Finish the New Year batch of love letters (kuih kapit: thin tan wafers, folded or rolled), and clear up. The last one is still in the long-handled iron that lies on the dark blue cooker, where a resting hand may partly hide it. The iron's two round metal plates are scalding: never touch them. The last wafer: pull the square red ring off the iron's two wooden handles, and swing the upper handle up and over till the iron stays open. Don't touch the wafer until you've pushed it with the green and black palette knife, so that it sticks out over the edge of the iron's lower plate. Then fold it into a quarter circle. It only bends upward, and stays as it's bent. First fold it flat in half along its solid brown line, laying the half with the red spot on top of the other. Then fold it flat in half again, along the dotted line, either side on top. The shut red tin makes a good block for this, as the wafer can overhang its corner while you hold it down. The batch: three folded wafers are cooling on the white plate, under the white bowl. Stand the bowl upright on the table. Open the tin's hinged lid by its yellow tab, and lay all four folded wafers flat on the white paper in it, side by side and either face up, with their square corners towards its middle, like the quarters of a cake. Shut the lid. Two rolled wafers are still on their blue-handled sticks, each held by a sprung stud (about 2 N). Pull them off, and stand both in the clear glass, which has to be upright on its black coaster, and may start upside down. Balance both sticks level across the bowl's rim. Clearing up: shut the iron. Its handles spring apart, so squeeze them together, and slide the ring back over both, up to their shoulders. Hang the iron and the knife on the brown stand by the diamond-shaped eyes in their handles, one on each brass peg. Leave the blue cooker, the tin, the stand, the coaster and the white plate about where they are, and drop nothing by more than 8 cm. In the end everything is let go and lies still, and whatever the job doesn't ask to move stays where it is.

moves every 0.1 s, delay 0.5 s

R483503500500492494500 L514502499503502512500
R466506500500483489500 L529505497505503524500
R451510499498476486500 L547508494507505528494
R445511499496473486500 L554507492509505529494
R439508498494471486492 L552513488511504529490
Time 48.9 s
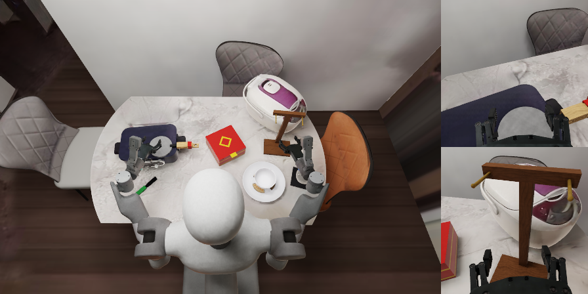C562 R577750393478528594597498524071e564776271 L412750392523527594597503476071e422777269

R437505498493470487492 L549519485512505528493
R436501499492471489490 L537532483511505527489
R436499500490473490494e539461559 L526538483511505527492
R436496501489475490491e530455567 L513544486509504527488
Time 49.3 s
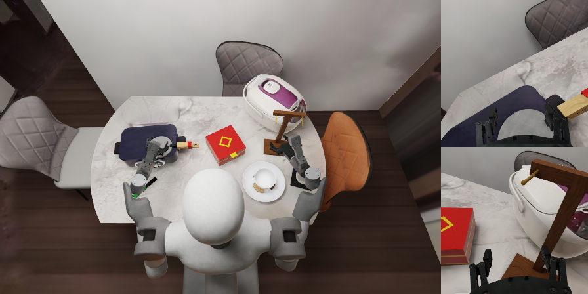C562 R558753393456535582583483553071e574773274 L426752391515523596587543476066e423775259

R440498503489477488494 L507543489509503528492
R436497504489478491491 L505535497506499529494
R435497506489479492494 L507528503504496529500
R435503507490482493492e468462560 L514515506502491527500
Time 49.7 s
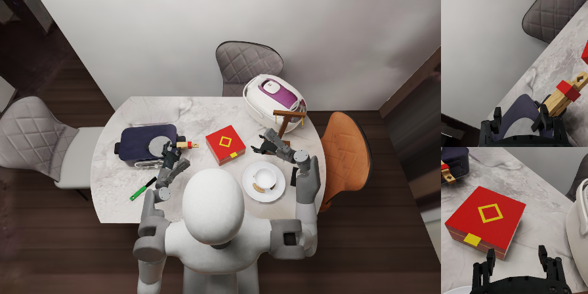C562 R531755391433552552551482584060e588763291 L439760385513508599560579486053e422771244

R436508508492485493495e463462552 L520511506500486525500
R439516508494488495500 L517503504501491512500
R439519508496489497500 L509501502
R442522506498492500500
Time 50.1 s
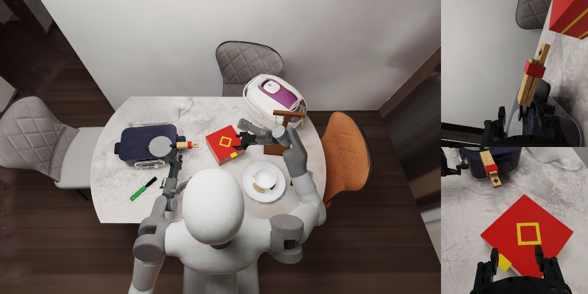C562 R509756392429567523524492597051e590749314 L441772383511502599526596495045e419768240

R444520504499495502500e462493513
R456516503501498503500e475494508
R468510503502499503500
R484505501
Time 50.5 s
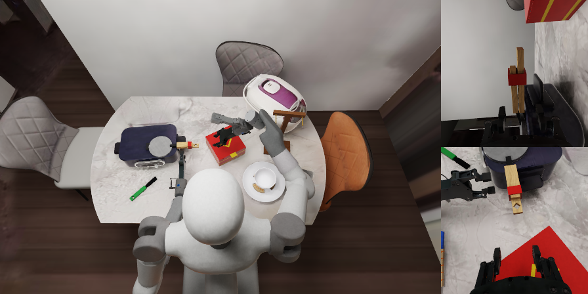C562 R481762396432573500502502600045e573737334 L446776385496501600499600499045e424771243

R494502499
hold
hold
hold
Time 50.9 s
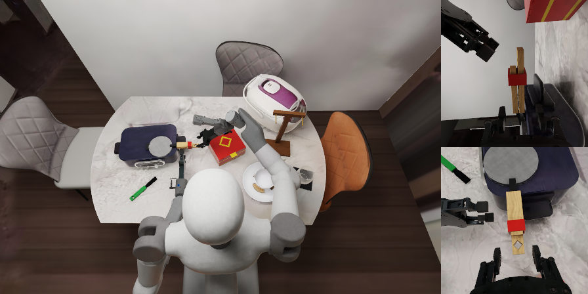C562 R463768399429571498497501600045e561736339 L446776385496501600499600499045e424771243

L499499512500500501500
L498499525501500502500
R492509499501499501500 L497497531
R486517499e495500501 L498499531
R482521497e492499501 L499499524
R484520499 L499499516
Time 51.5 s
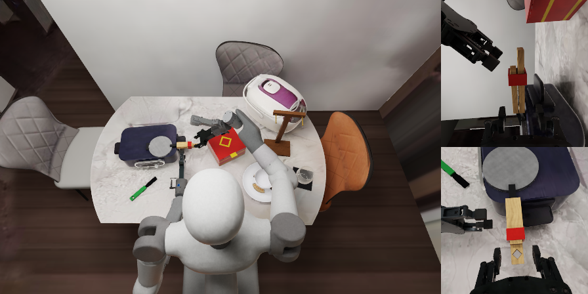C562 R461768398429570497497501600045e558736339 L446776385496501600499600499045e424771245

R485513499 L500500508500500500460
R490511499 L500500503500500500460
R495506500500500500473 L500500500499500500468
R498503499500500500473 L500500500499500500481
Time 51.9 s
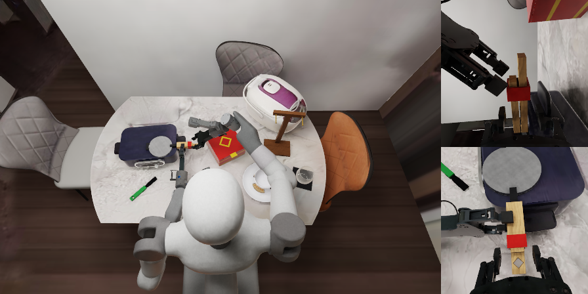C562 R457772398428569497496501600045e557737339 L445776396496500600497600500045e425775254

R500501500501500500482e505494503 L500500500500501500481
R501501500501500500489e506492503 L500500500500501500481
R502501500501499499489
R501500500500500499489
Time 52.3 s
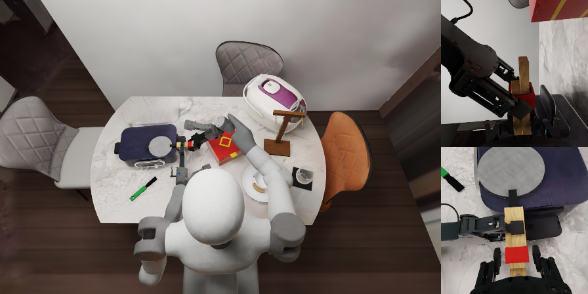C562 R452777398428569497496501600037e553736339 L445776400496500600497600500020e425776257

hold
hold
hold
R505501500
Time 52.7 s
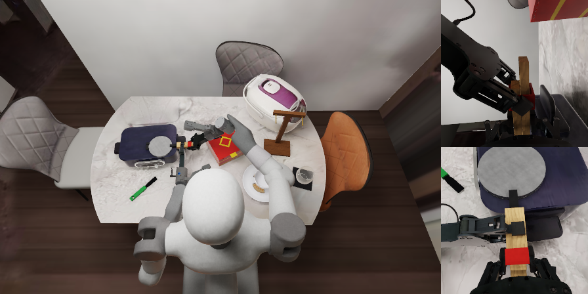C562 R452778398427569497496500600030e554735340 L445776400496500600497600500021e425776258

R508501500
R518501501
R526501501
R531501502
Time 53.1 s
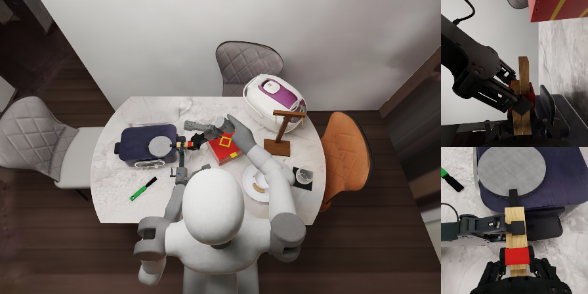C562 R452778398428569497496500600030e554735340 L445776400497500600497600500021e425776258

R530501502
R524493505500500504490 L500500500500500500526
R519486508500500508490 L500500500500500500526
R514476513499500513490e513496499 L500501500500499500522
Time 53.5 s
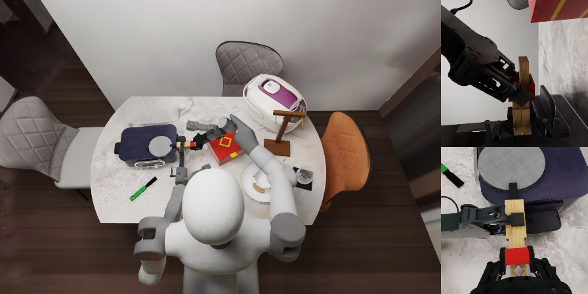C562 R458778398428569497496500600030e559735339 L445776400497500600497600499021e425776258

R510470516499500516490e508495500 L500501500500499500506
R507482513500501508490 L501501487
R503494505 L501501474
L510498476500504498489
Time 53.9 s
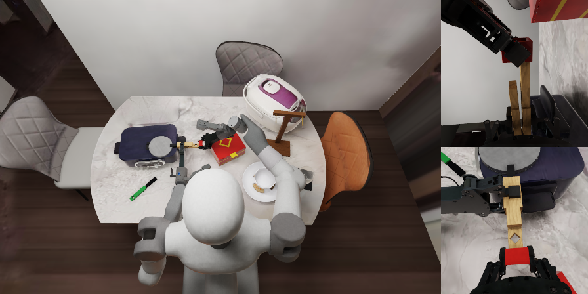C562 R468775400424565497496499600030e566736338 L445775400497500600497600500041e425776257

L518494485500508496489
L525488494500512495477
L529487499500514495483
Re504494502 L517490501501508497490
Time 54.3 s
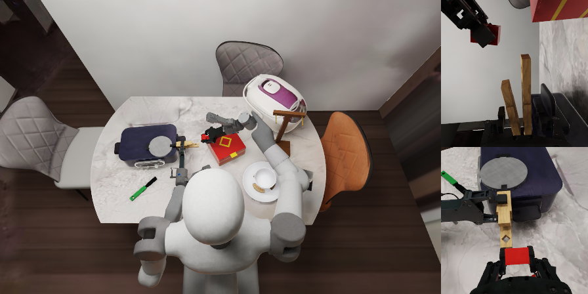C562 R471768404416555497496500600030e569735337 L445775397496500600498600500046e424775255

Re504494502 L504495501
R502501501
hold
hold
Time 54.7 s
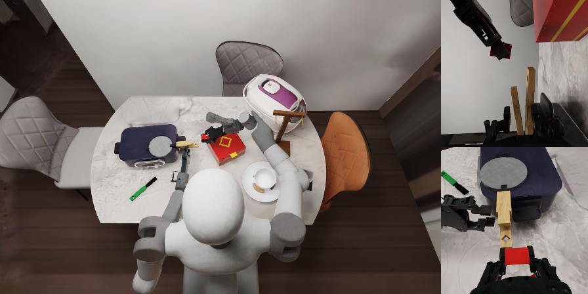C562 R471768404416555497496500600030e569735337 L453773391510501600504600499026e421773250

hold
L501499507
L503499515
L503499517
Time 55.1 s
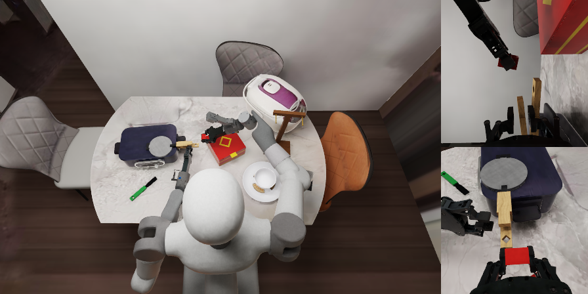C562 R471767404416555497496500600030e569733338 L456771391514500599505600500021e420773252

L502500516
L501500513
L501500510
L500493505500502497500
L498487501501505494500
L492474500503509489500
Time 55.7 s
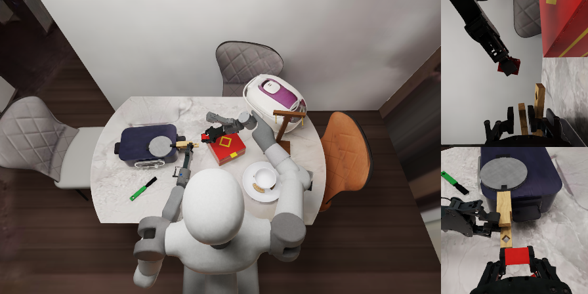C562 R471768404416555497496500600030e569733338 L457771396514499599505600500021e421775256

L489468500503511486500
L482459499506513483500
L477453499508516479500
L467450500508512476500
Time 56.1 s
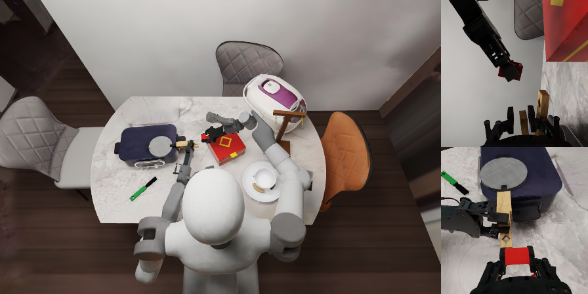C562 R471768404416555497496500600030e569733338 L458769399516499599509600499021e421775259

L461449500507508474500
L458452499505503473500
L455456499502499473500
L452461498502499472500
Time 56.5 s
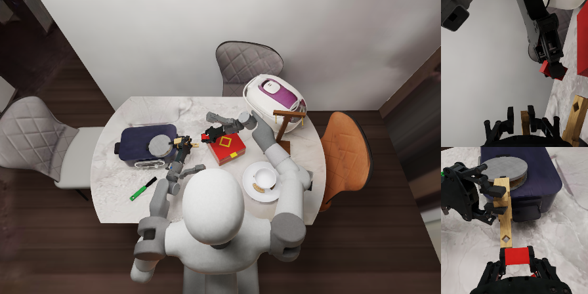C562 R471768404416555497496500600030e569733338 L454755398534488593534594500021e415774260

L448463497503499472500
L444471497502499472500
L442476497501499472500
L439484497501499472500
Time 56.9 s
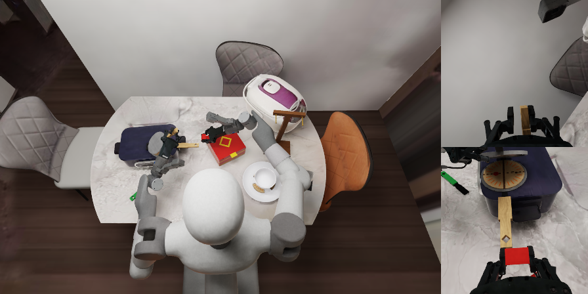C562 R471768404416555497496500600030e569733338 L437733398532465588572570501021e412773263

L438489497502499472500
L440497497502498473500
L442501497501498474500
L448507497501499476500
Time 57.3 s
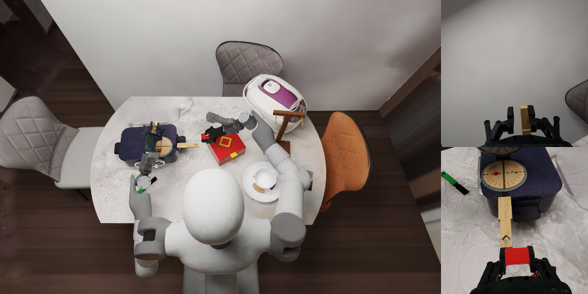C562 R471768404416555497496500600030e569733338 L415720397514453587594533502021e415775265

L453509497501499479500
L460512498501500481500
L465512498501500483500
L474511499501499488500
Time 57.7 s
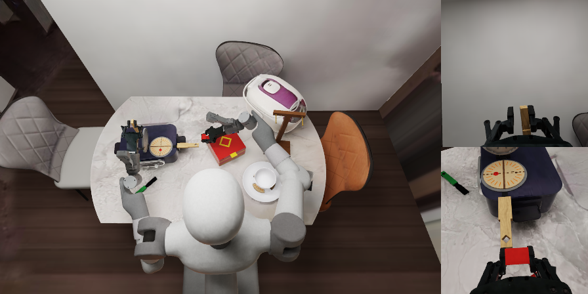C562 R471768404416555497496500600030e569733338 L391718397494451587600493503021e419776268

L481508499500499491500
L490505499500500495500
L496501499
hold
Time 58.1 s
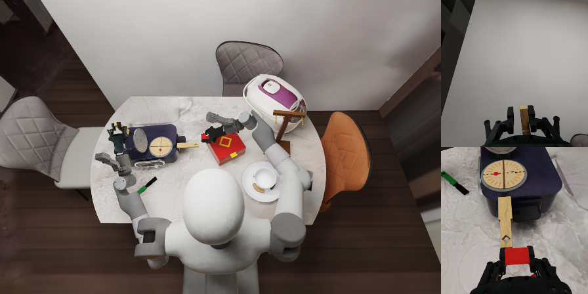C562 R471768404416555497496500600030e569733338 L376722396482453586595468503021e421777271

hold
hold
L503507486
L507515473
